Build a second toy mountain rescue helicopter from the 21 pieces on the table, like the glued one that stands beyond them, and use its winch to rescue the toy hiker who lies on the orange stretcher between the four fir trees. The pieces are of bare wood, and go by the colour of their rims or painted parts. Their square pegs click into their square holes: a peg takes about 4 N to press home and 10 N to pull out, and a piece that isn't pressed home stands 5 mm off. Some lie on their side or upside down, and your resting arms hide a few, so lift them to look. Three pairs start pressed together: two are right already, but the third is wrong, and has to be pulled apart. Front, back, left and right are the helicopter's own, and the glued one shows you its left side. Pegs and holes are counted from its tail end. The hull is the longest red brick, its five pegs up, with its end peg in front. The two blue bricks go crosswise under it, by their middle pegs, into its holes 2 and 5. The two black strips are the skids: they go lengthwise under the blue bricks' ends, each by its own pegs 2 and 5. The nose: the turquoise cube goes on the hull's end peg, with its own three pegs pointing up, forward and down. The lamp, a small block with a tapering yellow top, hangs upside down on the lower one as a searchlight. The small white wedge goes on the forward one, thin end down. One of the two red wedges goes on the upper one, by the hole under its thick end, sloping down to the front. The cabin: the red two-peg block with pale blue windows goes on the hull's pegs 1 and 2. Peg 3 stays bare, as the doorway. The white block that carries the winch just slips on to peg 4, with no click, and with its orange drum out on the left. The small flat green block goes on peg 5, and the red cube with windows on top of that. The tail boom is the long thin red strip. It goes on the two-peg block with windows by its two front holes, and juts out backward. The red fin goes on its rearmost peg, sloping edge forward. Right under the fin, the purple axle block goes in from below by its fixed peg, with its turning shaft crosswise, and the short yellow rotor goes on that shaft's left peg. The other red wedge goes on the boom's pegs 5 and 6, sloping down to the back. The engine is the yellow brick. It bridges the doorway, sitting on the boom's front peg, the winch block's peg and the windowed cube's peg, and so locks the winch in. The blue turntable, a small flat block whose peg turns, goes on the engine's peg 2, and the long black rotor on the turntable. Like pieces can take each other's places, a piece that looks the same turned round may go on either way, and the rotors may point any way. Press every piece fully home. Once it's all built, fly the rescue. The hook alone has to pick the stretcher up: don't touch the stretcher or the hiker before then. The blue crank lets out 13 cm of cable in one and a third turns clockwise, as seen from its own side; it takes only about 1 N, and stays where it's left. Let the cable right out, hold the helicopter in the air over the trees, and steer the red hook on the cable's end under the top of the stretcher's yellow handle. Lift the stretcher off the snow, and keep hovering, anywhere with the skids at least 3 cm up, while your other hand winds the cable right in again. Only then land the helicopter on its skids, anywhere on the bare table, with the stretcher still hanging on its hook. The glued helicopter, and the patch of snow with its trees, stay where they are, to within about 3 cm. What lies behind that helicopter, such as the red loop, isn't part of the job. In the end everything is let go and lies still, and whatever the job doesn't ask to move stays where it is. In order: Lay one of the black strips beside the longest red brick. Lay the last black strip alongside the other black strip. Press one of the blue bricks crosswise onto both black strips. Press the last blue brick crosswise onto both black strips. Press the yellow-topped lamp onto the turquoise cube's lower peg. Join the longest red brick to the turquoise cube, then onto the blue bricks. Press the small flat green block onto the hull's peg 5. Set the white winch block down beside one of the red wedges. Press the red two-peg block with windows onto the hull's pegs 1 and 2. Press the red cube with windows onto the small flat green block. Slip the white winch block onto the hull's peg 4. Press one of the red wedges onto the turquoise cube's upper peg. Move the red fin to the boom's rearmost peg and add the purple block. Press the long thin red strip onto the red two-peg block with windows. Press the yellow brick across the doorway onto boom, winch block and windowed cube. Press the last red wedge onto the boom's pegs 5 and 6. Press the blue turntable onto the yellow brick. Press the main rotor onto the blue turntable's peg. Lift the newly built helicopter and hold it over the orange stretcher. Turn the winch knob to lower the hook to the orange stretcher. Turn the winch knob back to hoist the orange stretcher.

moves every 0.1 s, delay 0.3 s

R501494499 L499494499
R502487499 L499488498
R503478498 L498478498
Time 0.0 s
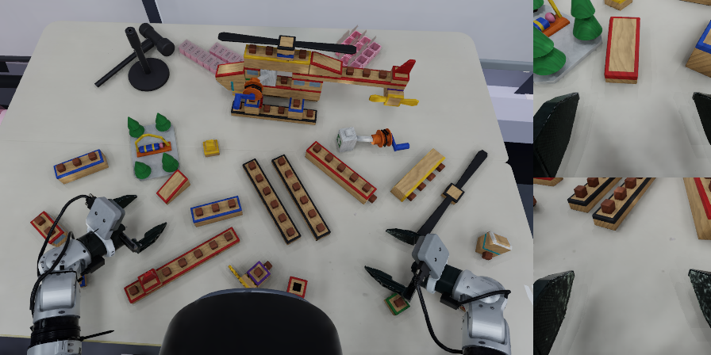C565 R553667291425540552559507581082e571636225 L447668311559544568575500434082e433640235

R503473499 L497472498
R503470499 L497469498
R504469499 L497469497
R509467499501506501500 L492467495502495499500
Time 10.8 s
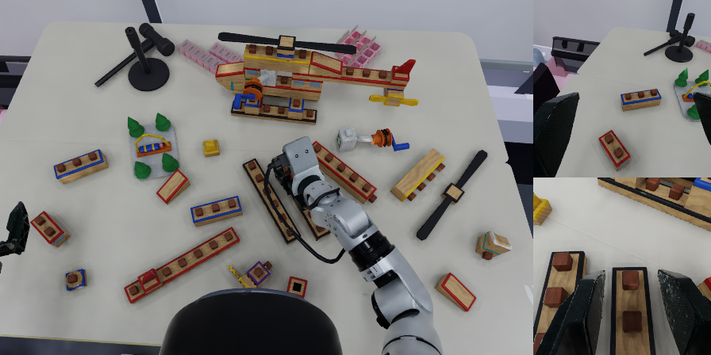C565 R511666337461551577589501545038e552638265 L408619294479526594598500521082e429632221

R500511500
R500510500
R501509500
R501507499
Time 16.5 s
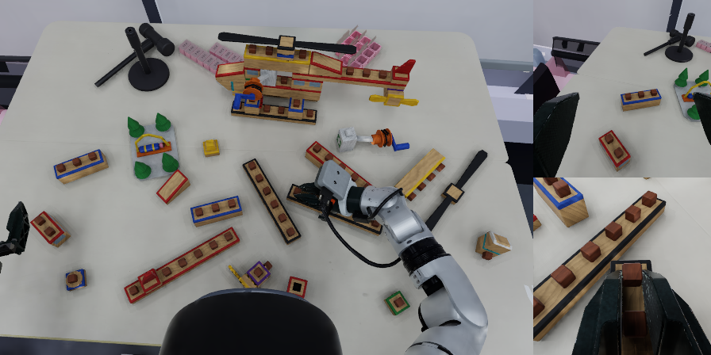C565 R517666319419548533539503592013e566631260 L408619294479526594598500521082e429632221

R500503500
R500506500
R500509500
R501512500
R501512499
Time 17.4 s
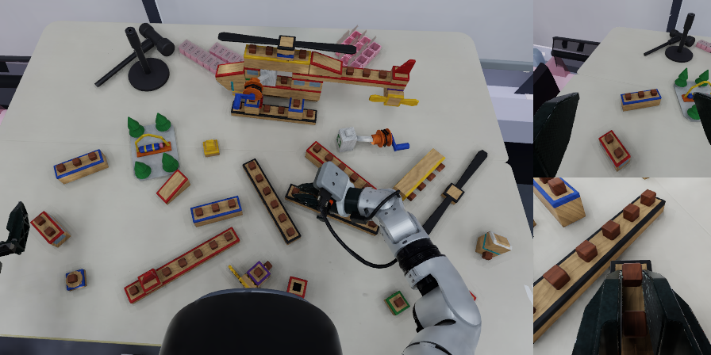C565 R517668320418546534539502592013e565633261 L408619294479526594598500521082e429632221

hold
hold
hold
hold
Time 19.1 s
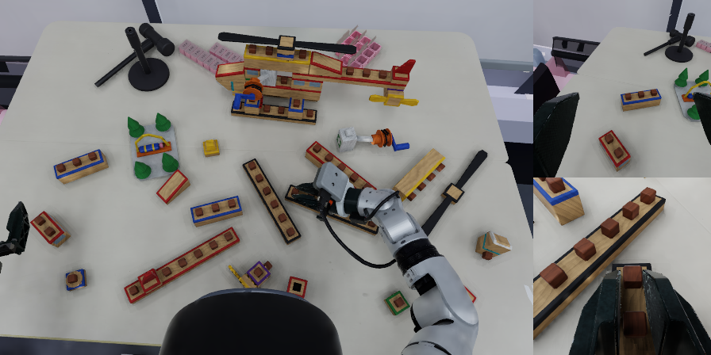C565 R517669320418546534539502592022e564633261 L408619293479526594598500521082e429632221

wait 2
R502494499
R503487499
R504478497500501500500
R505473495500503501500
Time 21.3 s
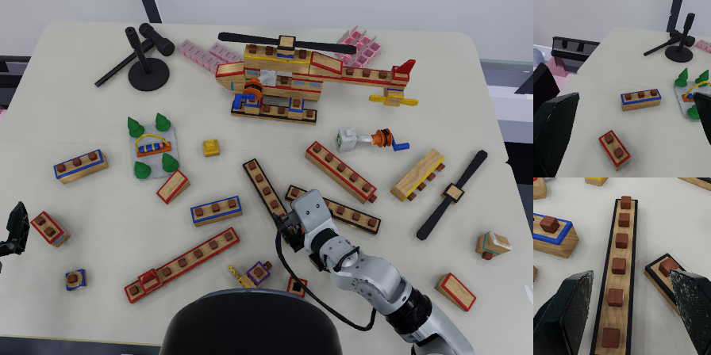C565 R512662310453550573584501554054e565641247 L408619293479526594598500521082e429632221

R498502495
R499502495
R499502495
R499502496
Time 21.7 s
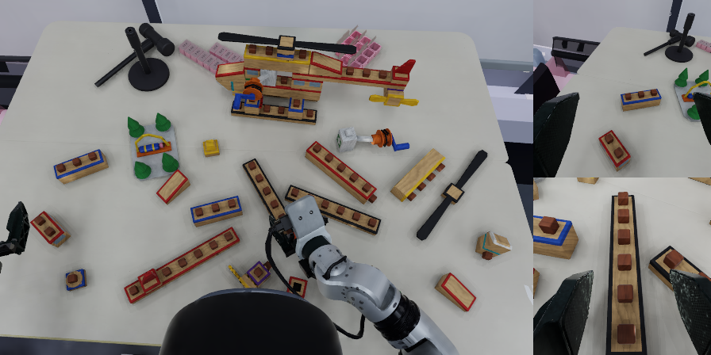C565 R511662308460551576588500547054e561644246 L408619293479526594598500521082e429632221

R499502497
R499501498
R499501498
hold
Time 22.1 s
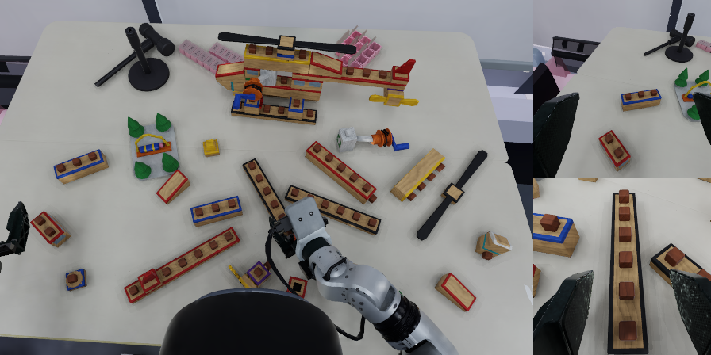C565 R511663308460552576588501547054e562644246 L408619293479526594598500521082e429632221

hold
hold
hold
R499508501
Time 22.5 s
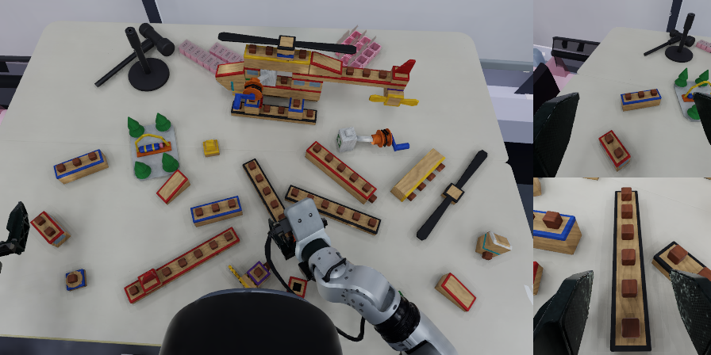C565 R511663307459552575588501547054e561644245 L408619293479526594598500521082e429632221

R498515502
R499514503
R500513503
R499512503
R500510503
R499509503
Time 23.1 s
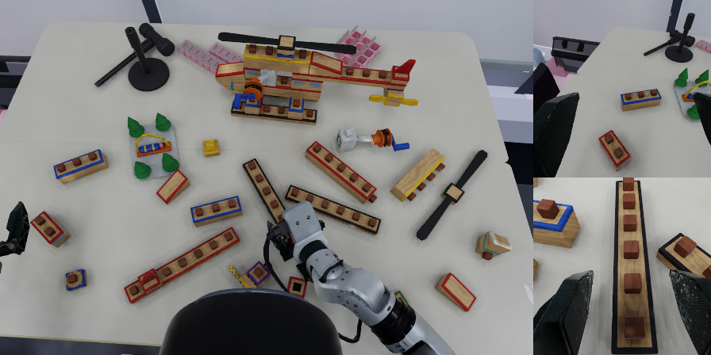C565 R510667307459552575588501547054e561644245 L408619293479526594598500521082e429632221

R500509503
R500510503
R500507502
R499506502
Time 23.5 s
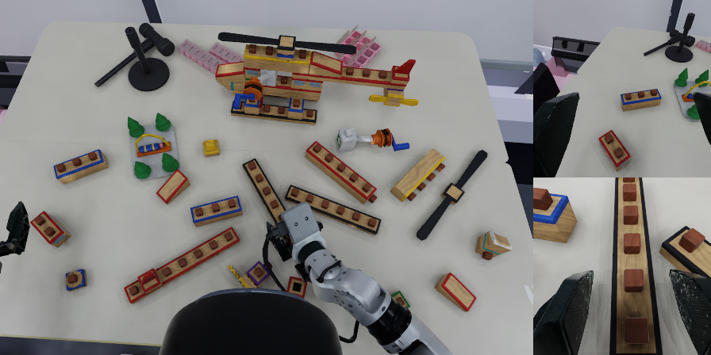C565 R510670308459552575588501547054e560645244 L408619293479526594598500521082e429632221

R499507502
R499507502
R500505502
R500504501
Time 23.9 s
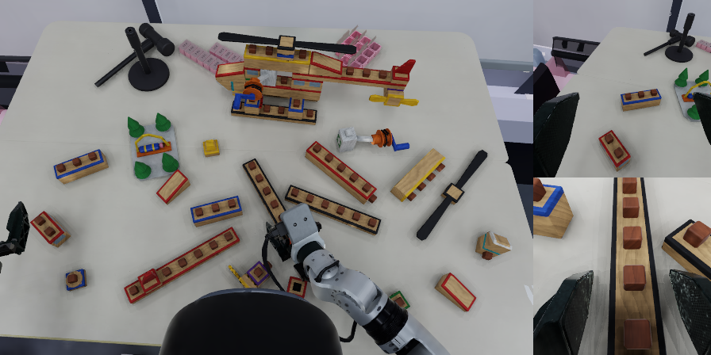C565 R509673308459552575588501547054e560645244 L408619293479526594598500521082e429632221

R500502501
hold
R500501501500500500460
R500501501500500500460
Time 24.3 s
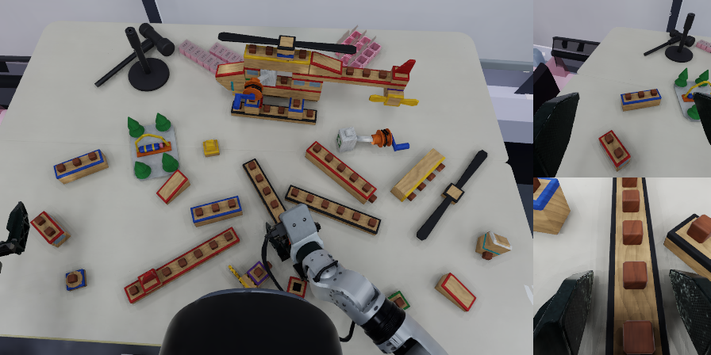C565 R509674309459552575588501547054e559645244 L408619293479526594598500521082e429632221

R500500501500500500460
R500500500500500499469
R500500500500500499469
R500500500500500500469
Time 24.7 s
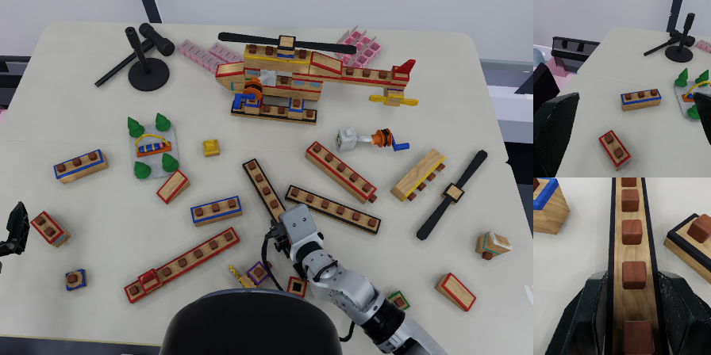C565 R509674309459552575588501547031e559646244 L408619293479526594598500521082e429632221

hold
hold
hold
hold
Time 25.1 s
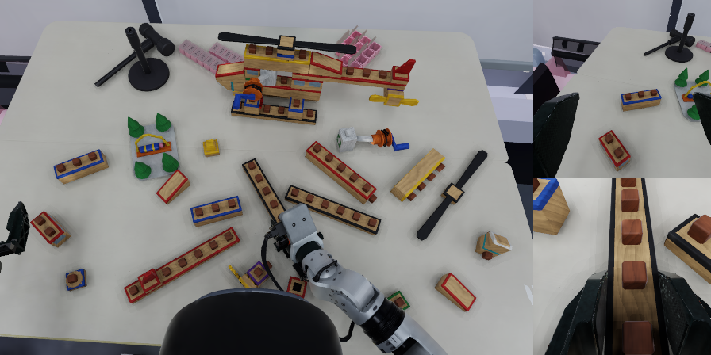C565 R509674309459552575588501547031e559645244 L408619293479526594598500521082e429632221

R501494500
R501487500
R509476496500494500490
R516468492501488501490
R525469488501482501490
R525472484500479503490
R517481491500486503490
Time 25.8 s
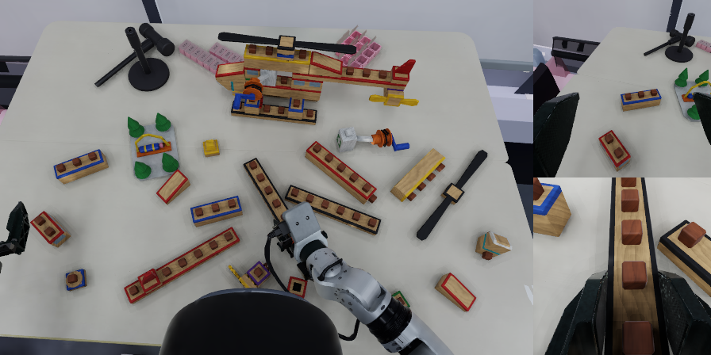C565 R512671308458553573587500550031e562643244 L408619293479526594598500521082e429632221

R516482492501485504490
R520485490501482505490
R534492488502479502490
R533495490503479503490
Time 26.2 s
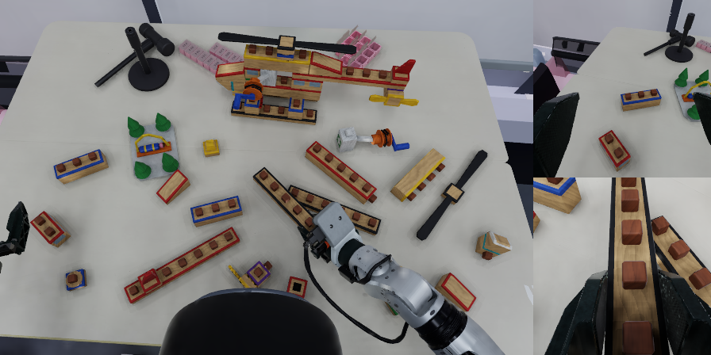C565 R521664303443555562574501567031e574632240 L408619293479526594598500521082e429632221

R523496496504486502490
R521499497503488501490
R519502496502489500490
R521505496502490499490
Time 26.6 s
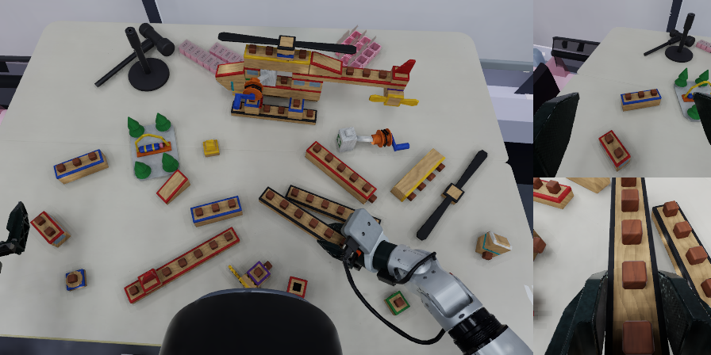C565 R530664297429553545556505583031e579624236 L408619293479526594598500521082e429632221

R519504497502492499490
R513502499502495500490
R509503500
R506504502501499500490
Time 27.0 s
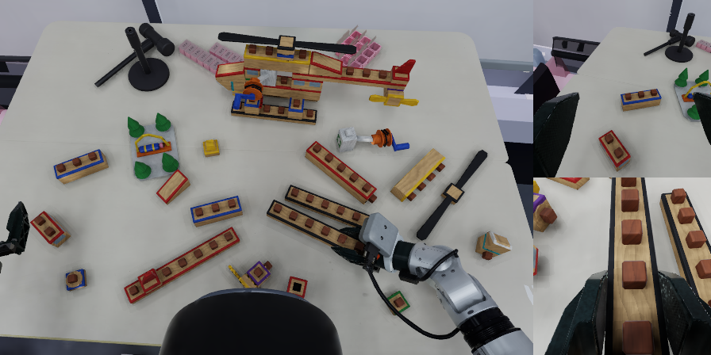C565 R535665294423552536544504590031e580624236 L408619293479526594598500521082e429632221

R506505502
R506506502501499500490
R506505502
R506505502
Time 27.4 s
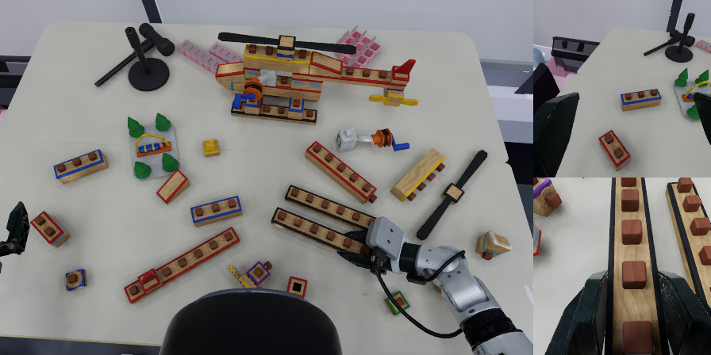C565 R537667293421552532540505591031e579625236 L408619293479526594598500521082e429632221

R505502503
R504499503
R503498503
R503497503
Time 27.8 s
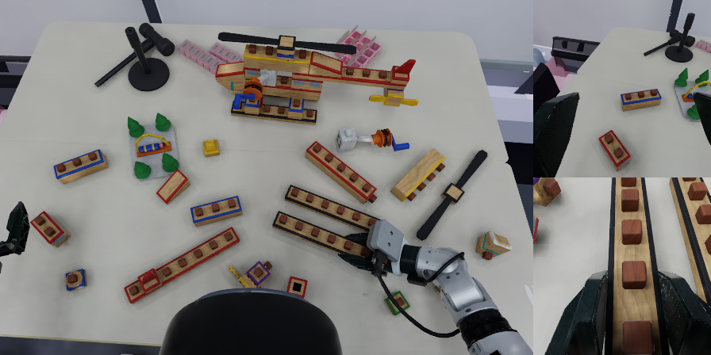C565 R538670292420552531539505592031e578626236 L408619293479526594598500521082e429632221

R503497503
R503497503
R503497503
R502498503
R502499502
hold
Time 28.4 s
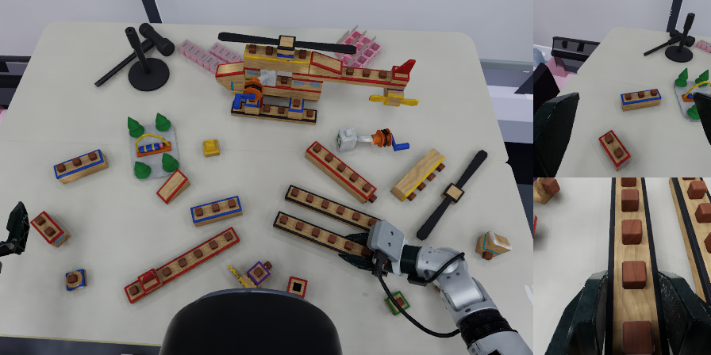C565 R538670293420552531539504592031e578627236 L408619293479526594598500521082e429632221

hold
hold
hold
R499503500
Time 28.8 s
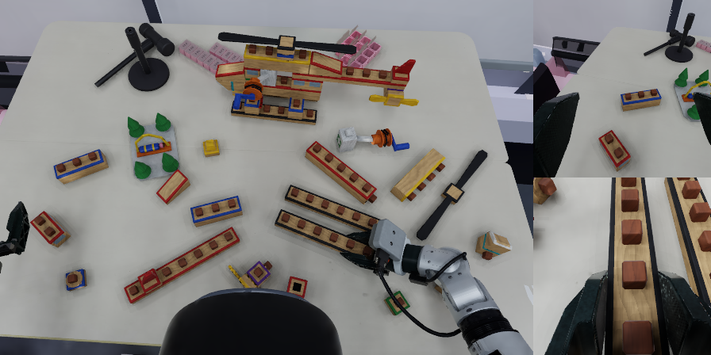C565 R539670293421552532540504592031e578627236 L408619293479526594598500521082e429632221

R499506500
R498509500
R499509498
R499508498
R499508498
R498508498
